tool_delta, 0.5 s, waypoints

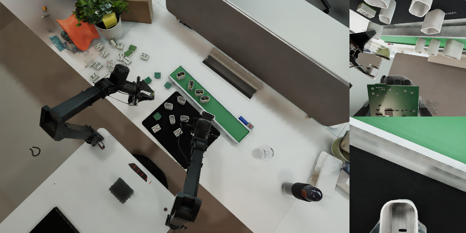R 146 1000 191, 21 85 49, 92 0 -39, 27. L -115 887 330, 86 49 -14, -1 30 95, 38. Camera 1071, 0 97 24, 100 0 0

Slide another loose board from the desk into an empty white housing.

R447553487466507553489 L469455475521464545487
